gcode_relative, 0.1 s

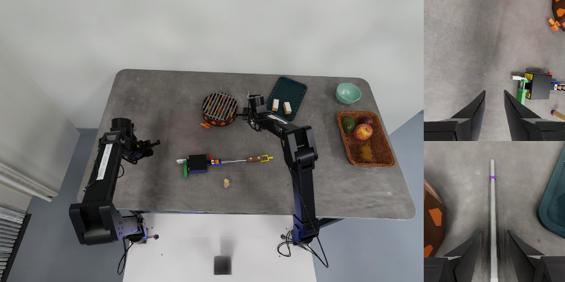R 583 -164 15, 67 2 -75, 3 -100 0, 35. L 286 282 140, 32 -26 -91, 19 -93 33, 22. Camera -126 47 979, 49 -1 -87, 1 -100 2

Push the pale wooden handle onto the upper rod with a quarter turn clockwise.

T1 G91 G1 X-0.3 Y-0.1 Z0.3 A0.1 B0.1 C0.3 S0.0
T2 G91 G1 X0.0 Y0.0 Z0.0 A0.0 B0.0 C0.0 S23.0
